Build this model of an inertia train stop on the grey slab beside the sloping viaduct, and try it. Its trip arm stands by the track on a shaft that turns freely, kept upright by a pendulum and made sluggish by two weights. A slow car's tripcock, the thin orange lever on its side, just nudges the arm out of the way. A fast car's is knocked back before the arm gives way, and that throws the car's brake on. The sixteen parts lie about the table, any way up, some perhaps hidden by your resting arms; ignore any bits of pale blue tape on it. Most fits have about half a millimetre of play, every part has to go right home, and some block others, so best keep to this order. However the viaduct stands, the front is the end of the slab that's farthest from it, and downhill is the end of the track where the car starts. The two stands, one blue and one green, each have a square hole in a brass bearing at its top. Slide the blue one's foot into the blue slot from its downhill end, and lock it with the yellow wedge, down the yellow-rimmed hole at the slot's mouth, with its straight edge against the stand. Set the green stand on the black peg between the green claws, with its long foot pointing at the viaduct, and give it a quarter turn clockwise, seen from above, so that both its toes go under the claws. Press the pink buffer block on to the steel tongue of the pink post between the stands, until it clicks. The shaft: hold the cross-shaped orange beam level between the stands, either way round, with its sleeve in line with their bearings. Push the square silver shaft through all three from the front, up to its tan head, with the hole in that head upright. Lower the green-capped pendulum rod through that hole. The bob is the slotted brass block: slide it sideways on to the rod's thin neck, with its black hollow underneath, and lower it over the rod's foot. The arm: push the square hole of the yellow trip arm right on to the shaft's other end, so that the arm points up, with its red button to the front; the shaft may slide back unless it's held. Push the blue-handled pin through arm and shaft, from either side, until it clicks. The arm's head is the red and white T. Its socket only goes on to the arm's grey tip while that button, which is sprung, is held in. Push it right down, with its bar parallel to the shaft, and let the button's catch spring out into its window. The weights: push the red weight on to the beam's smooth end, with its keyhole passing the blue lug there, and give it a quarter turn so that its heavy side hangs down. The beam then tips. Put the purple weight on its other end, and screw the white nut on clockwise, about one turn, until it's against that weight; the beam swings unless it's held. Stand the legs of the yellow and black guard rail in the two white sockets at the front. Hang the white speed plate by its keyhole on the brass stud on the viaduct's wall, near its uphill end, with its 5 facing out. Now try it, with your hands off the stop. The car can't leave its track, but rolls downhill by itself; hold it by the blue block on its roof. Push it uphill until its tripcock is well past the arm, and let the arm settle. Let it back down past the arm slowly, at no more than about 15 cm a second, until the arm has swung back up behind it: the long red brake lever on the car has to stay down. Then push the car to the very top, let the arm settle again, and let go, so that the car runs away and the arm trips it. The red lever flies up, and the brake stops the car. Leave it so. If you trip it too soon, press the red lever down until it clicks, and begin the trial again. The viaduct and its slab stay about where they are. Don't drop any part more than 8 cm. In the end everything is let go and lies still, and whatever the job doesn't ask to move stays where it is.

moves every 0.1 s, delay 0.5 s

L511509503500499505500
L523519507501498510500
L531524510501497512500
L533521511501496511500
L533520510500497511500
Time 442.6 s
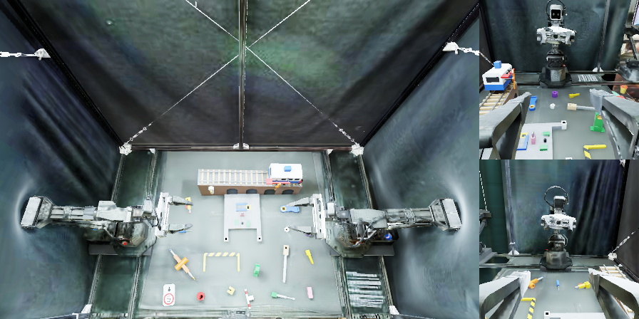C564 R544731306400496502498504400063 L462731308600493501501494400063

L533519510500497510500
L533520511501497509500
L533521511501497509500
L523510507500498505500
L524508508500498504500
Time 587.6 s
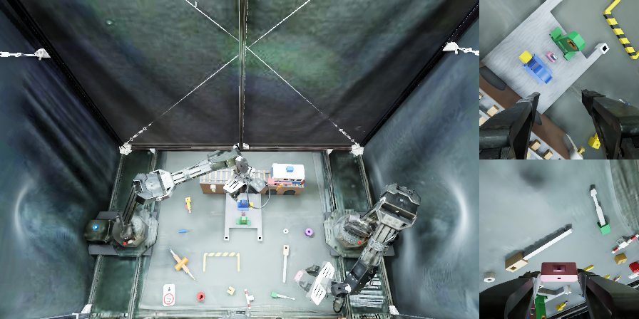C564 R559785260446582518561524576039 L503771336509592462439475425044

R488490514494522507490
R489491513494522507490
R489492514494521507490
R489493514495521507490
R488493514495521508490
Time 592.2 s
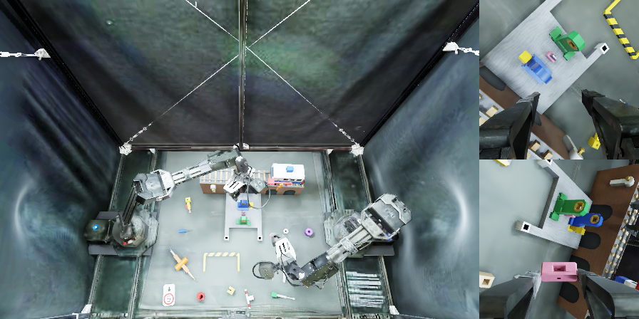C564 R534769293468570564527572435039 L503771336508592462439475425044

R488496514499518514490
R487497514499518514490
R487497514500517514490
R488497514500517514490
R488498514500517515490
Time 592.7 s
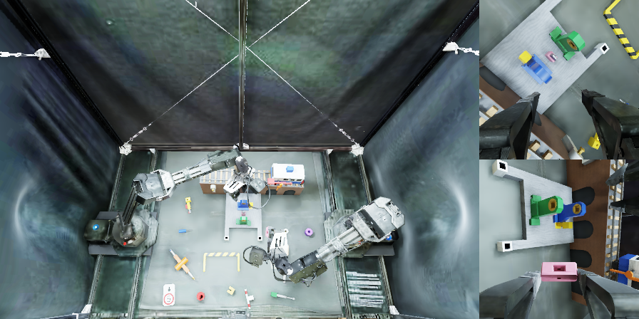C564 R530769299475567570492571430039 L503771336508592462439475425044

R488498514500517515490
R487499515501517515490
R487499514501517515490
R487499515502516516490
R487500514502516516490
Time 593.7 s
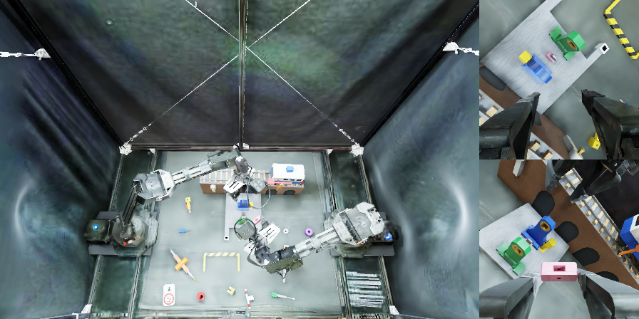C564 R519770311488560579429551451039 L503771336508592462439475425044

R486508515503514517490
R486511515504514517490
R485512515504513517490
R490507510503508511490
R493508507502505507490
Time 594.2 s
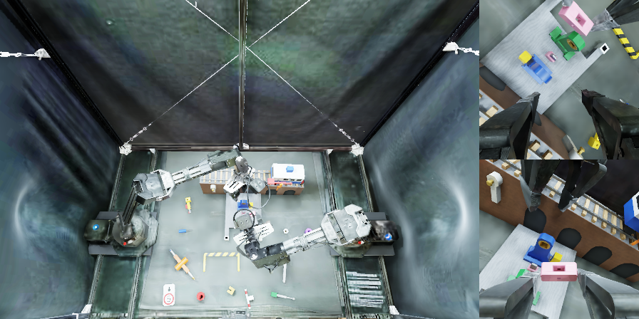C564 R513773317494556583409530473039 L503771336508592462439475425044

R494509505501504506490
R495510504501503505490
R496508504502502505490
R496505504501502504490
R497504503501501504490
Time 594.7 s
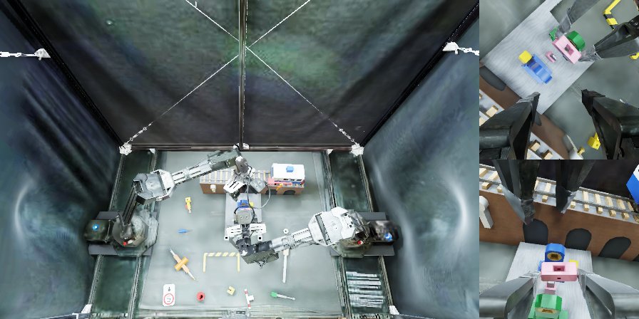C564 R508779322499552585401511492039 L503771336508592462439475425044

R497503504501501503490
R497503504501502503490
R498503504501502503490
R498500503
R498497502
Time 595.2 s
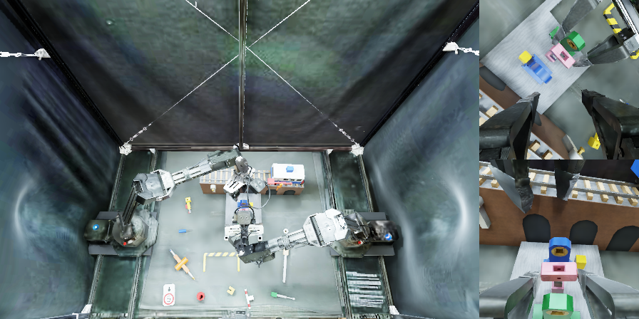C564 R506785324500551586400504497039 L503771336508592462439475425044

R499496501
R499495500
R499495500
R499495500
R499495501
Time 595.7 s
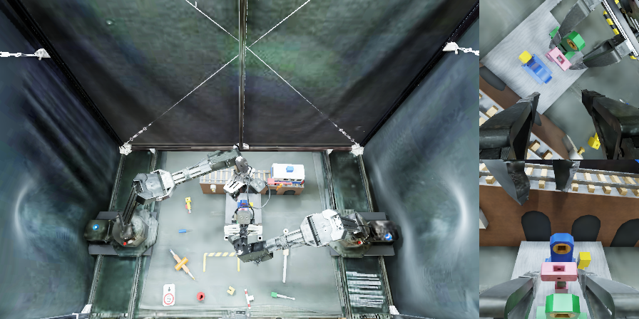C564 R505788325500551586400500500039 L503771336508592462439475425044

R499495501
R499495500
R500496500
R500496501
R500497500
R500497500
R500497500
R500497500
R500497500
R500497500
R500497500
R499497500
R500497500
R499497500
R499497500
R499497500
R500497499
R499497500
R501500500502500500490
R502503500503501500490
R503506499504501499490
R503508498503500498490
R502512497502499497490
R501514496
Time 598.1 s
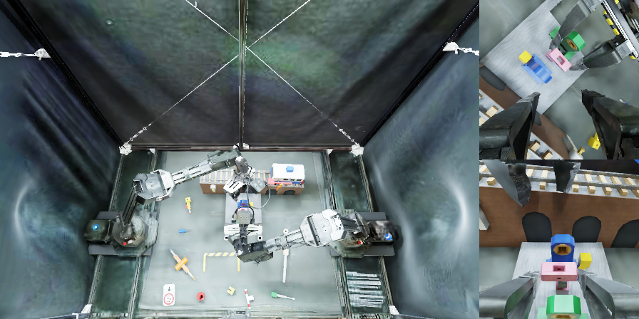C564 R505787325500550587400500500039 L503771336508592462439475425044

R501513496
R501510497
R501508496
R501508496
R501508496
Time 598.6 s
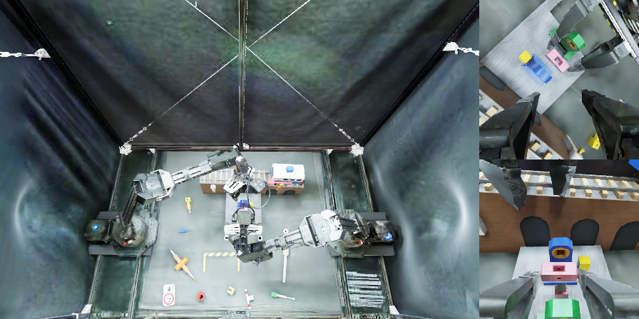C564 R506788326501547588400499502039 L503771336508592462439475425044

R501507496
R501507496
R501506497
R501504499
R501502500
R501502501
hold
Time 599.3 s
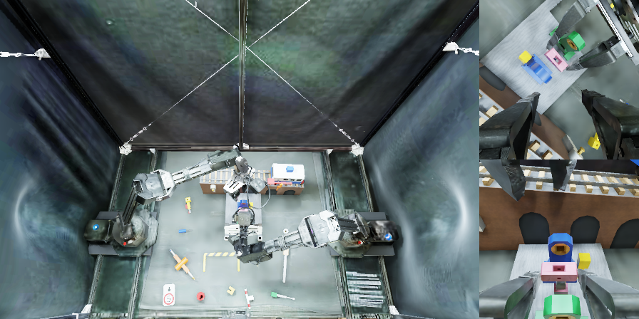C564 R506789325501546589400500501039 L503771336508592462439475425044

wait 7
R501501500
R501502500
R501502500499501501490
R500503499
R500504499
R501504499499500500490
R500502499
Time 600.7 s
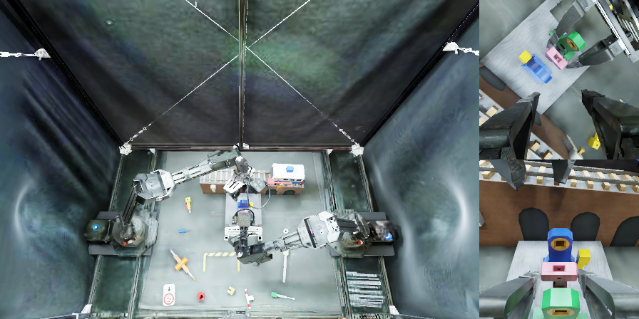C564 R506791325501546589400501501039 L503771336508592462439475425044

R501502499
hold
hold
hold
hold
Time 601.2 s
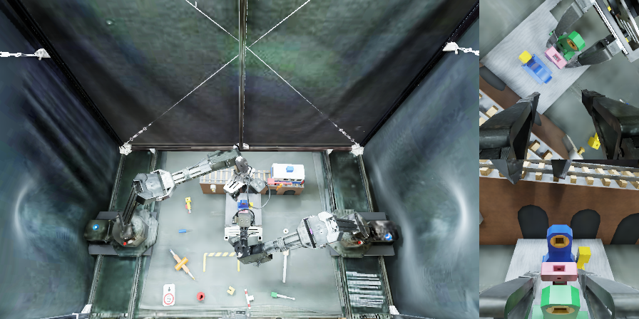C564 R506792325501547588400501501039 L503771336508592462439475425044

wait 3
R499502499499500500490
R500504500498500500490
R499506499497500500490
R500507500
R501509500
R501510500498500500490
R501510499
R501510500
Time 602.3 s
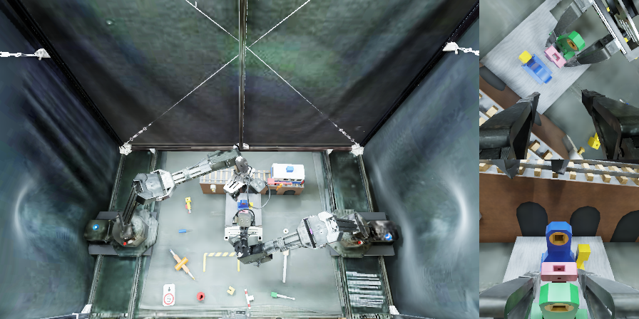C564 R506793324501548588400501501039 L503771336508592462439475425044

R501509499
R501508500
R501508500
R501508499
R501508499
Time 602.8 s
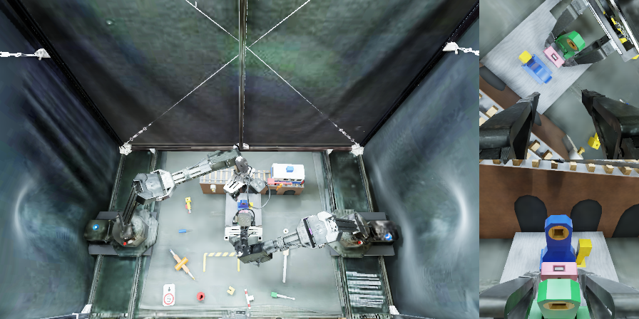C564 R506795325501550587400500501039 L503771336508592462439475425044

R501508499
R501508499
R501508499
R501508499
R501508499
R501508499
R501508499
R501508499
R502511500502500498490
R502513500506500498490
R502513500504500499490
R502513500
R503513500
R503513501
R502513500
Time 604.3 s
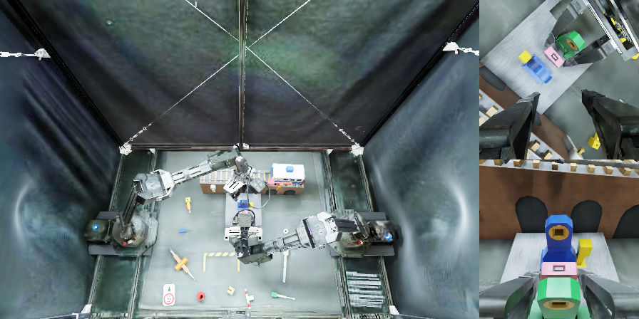C564 R506795324500547588400499500039 L503771336508592462439475425044

R502513500
R503513501
R503513501
R502513500
R502513500
R502513500
R503513501
R503513501
R502513500
R502513500
R503513501
R500503500498501498514
R496494500498501498505
R496493500499501499512
R496491502500501501508
R497493502500500501506
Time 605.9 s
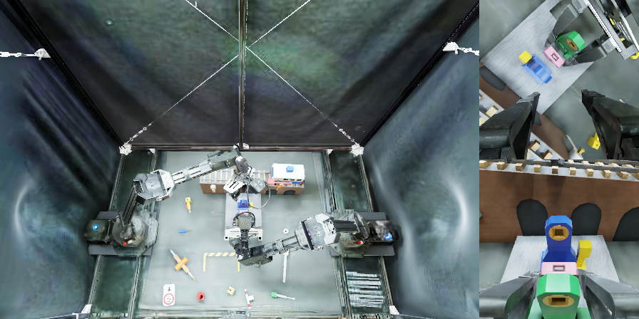C564 R506795324500544590400499500039 L503771336508592462439475425044

R497493502
R497493502
R497493502
R497493502
R497493503
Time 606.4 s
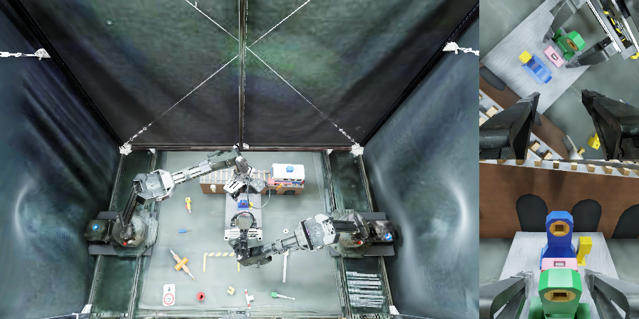C564 R506796324501546589400501501054 L503771336508592462439475425044

R497493503
R497493502
R497493501
R497493501
R497493501
R498494501
R498494501
R498495501
R498495501
R499496501
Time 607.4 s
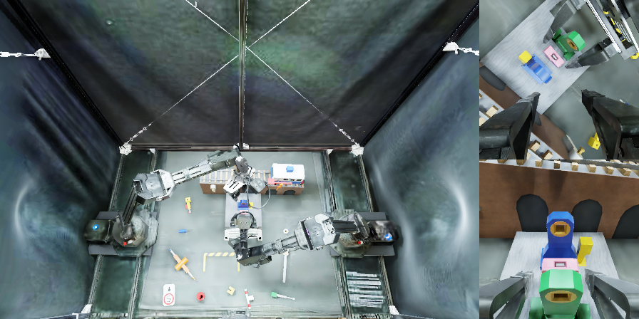C564 R506796324501546589400501501054 L503771336508592462439475425044

R499496501
R499496501
R500496501
R500496501
R499496500
R500496501
R499496501
R500496501
R500496501
R499496500
R499490488 L501507494502494495500
R499483476 L502513489505489490500
R502477466499501502500 L500511487507487486500
R503473460497502504500 L498508485507488486500
R504476467497502504500 L497506488506491489500
R509476470494503502500 L496506491505492490500
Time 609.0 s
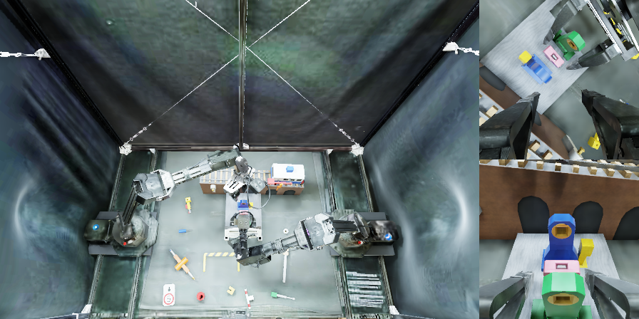C564 R506795324501545589400501501054 L502772336509592462440475424044

R515476470491504501500 L494506492505492490500
R518473467489505501500 L493507492505492489500
R513480474492503500500 L495504493504494492500
R516482475489503498500 L494506494505493491500
R522482474486503496500 L491509493506492490500
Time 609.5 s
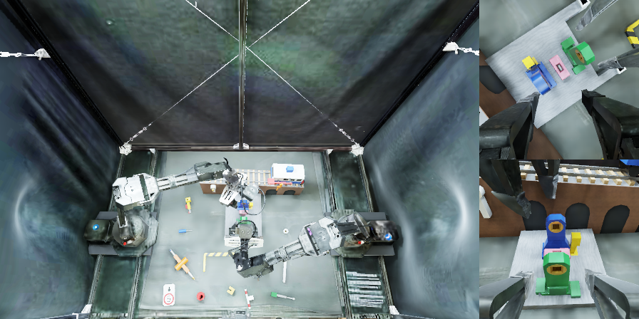C564 R507787312503547588400499504054 L502778332529592474451491413044

R520482476486503497500 L491508494506493490500
R523483476484502495500 L489509495507492488495
R526485475482502493500 L488511496508490486495
R529486476480502492500 L487511495509489484495
R530489478479501491500 L486511495510490483500
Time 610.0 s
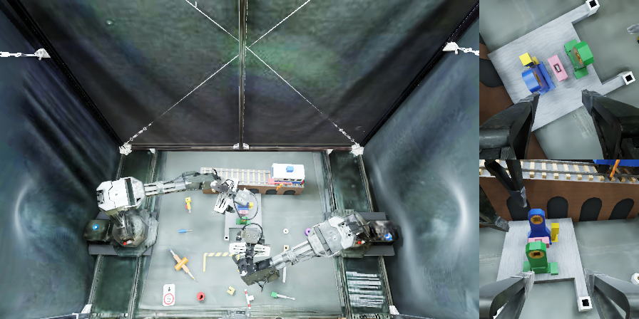C564 R515779302510559580401503511054 L499782329544588484461503408044

R530491481478500490495 L487509496510492482500
R529492483478500490495 L488507497510493482500
R527495486478500491500 L488504497509493482500
R526498487479499491500 L488502494509495481500
R524498488478499492500 L486500492509497480500
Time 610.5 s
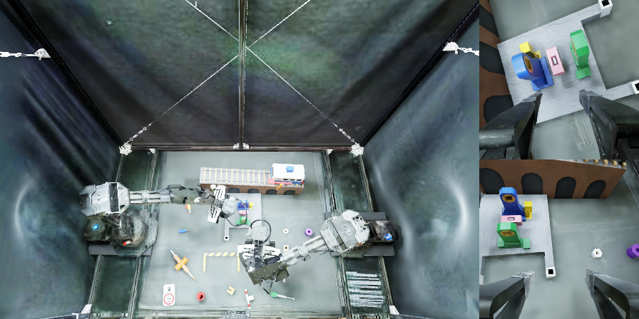C564 R524772294518575564402514512054 L494786327560580500475518405039

R523498488478499493500 L484498491509499480500
R521500489478499494500 L488500493506500487500
R520503490477500494500 L493503495503501495500
R518504490477500495500 L497506497
R517503490477501496500 L498507498
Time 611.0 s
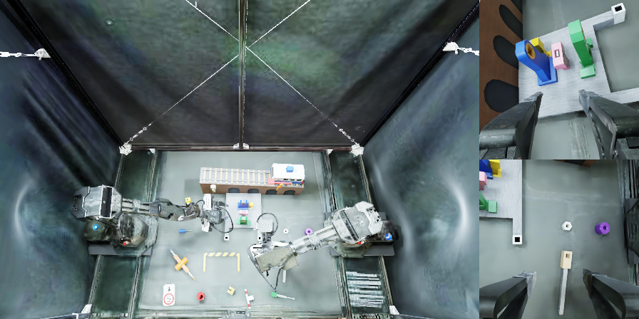C564 R536768286530589535405532501050 L489788325580556520497537407038

R515505491476501498495 L498506497
R514508492476502498495 L498506498
R511509494476504500500 L498506498
R509509494477505501500 L498506498
R506511495477507503500 L498506498
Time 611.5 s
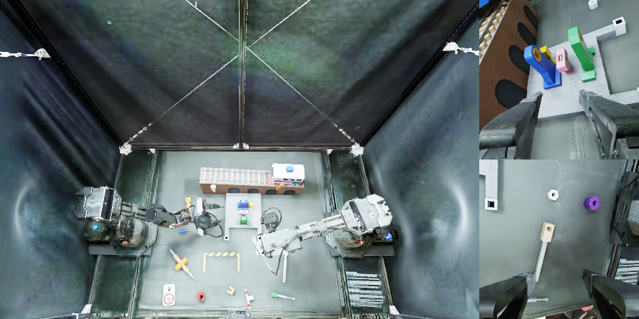C564 R544767283538593505408538486050 L486786323588542524504543410038

R505513496477508504500 L498506498
R503517500479510505500 L498506498
R502519502480512506500 L498507498
R500522506482514508500 L498506498
R499525508483516508500 L498506498
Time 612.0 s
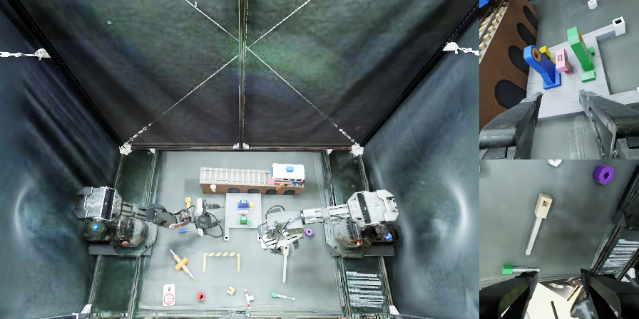C564 R549770282537589472408530476046 L486786323588542524504543410038

R500530513487518508500 L498506498
R501532514490518507500 L498506498
R501526511493514505500 L498506498
R503523508496511502500 L498504498
R505524505498509500500 L498504498
